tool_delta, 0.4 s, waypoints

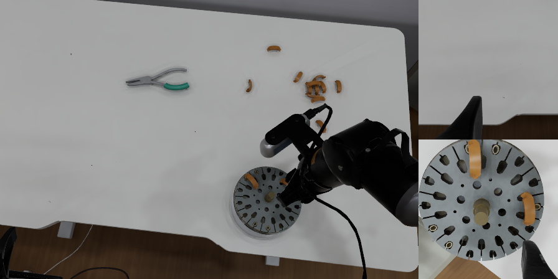R 163 615 143, -4 100 6, 81 0 59, 29. L -326 508 45, 3 68 74, 100 5 -8, 100. Camera 787, 0 94 34, 100 0 0

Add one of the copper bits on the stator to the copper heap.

R513494512501490491499
